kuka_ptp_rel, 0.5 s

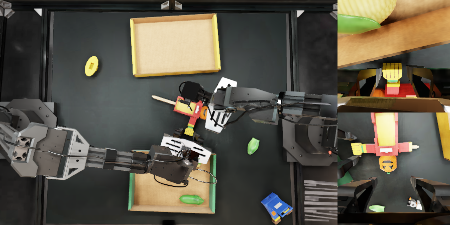R joints -12 4 28 0 59 8, 68 -146 75, -3 -1 -100, 94 -33 -2, 67. L joints -11 42 -15 27 65 87, -6 -62 18, 37 -11 -92, 31 95 0, 36. Camera 1 3 847, 7 0 -100, 1 -100 0

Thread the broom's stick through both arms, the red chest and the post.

R: PTP_REL {A1 -3.67, A2 -10.11, A3 13.53, A4 -0.53, A5 -5.52, A6 -2.40}
R: GRIP(67.2)
L: PTP_REL {A1 0.15, A2 -0.06, A3 0.02, A4 -0.34, A5 -0.08, A6 0.13}
L: GRIP(18.1)
